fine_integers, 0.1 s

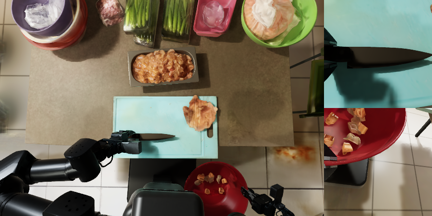R -18 -411 -28, 29 45 -84, 16 -89 -42, 5. L 222 163 43, 18 -36 -92, -98 -6 -17, 27. Camera 294 16 930, 8 1 -100, 6 -100 -1
-1794,-41120,-2785,-26426,-1212,-4476,538,22192,16266,4344,21175,-20497,5856,2681

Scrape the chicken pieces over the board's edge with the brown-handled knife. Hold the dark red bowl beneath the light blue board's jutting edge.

-2239,-43995,-485,-26605,-1178,-4371,0,23281,16275,4360,21164,-19801,4970,0
